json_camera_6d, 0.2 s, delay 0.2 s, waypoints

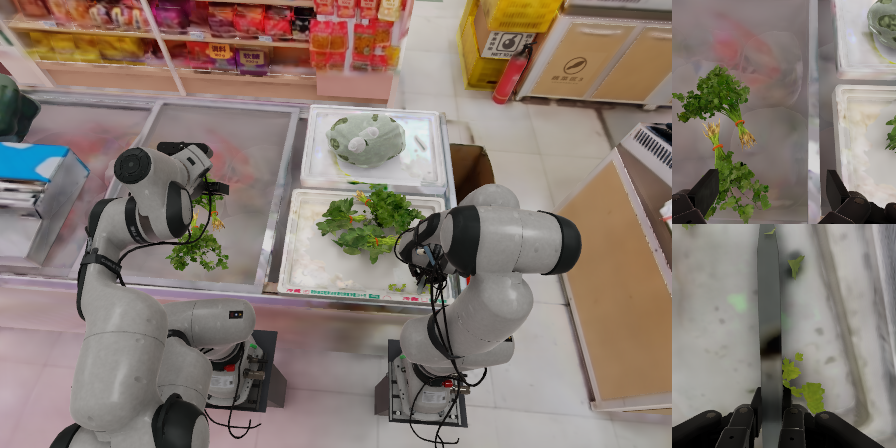R 302 208 1258, -10 66 75, 92 34 -18, 19. L -354 -89 984, 2 4 100, 100 5 -3, 89. Camera 1226, 2 -50 -86
{"right": {"position": [0.302, 0.208, 1.258], "rotation": [0.375, -0.672, 0.639, 0.922, 0.344, -0.179], "gripper": 0.019}, "left": {"position": [-0.354, -0.089, 0.984], "rotation": [0.047, -0.998, 0.036, 0.999, 0.046, -0.025], "gripper": 0.089}}

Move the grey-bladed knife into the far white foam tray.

{"right": {"position": [0.302, 0.200, 1.245], "rotation": [0.378, -0.671, 0.638, 0.921, 0.345, -0.183], "gripper": 0.000}, "left": {"position": [-0.354, -0.089, 0.984], "rotation": [0.047, -0.998, 0.036, 0.999, 0.046, -0.025], "gripper": 0.089}}
